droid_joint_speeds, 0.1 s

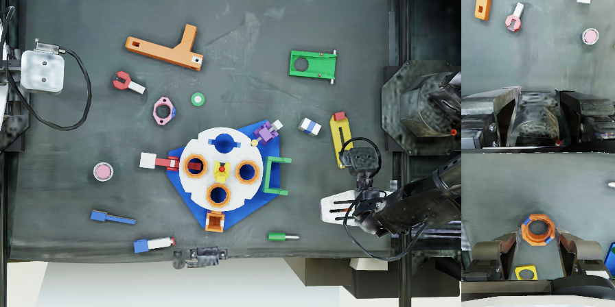R joints 47 -1 44 0 45 135, -208 -283 29, -1 1 -100, -5 100 1, 47. L joints -2 -36 32 0 89 -3, -7 287 242, 0 -9 -100, -100 -1 0, 39. Camera -122 0 852, 3 -6 -100, 0 -100 6

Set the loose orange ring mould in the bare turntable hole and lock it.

[-0.01, -0.06, -0.05, 0.00, 0.09, -0.01, 0.94, 0.00, 0.00, 0.00, 0.00, 0.00, 0.00, 0.38]
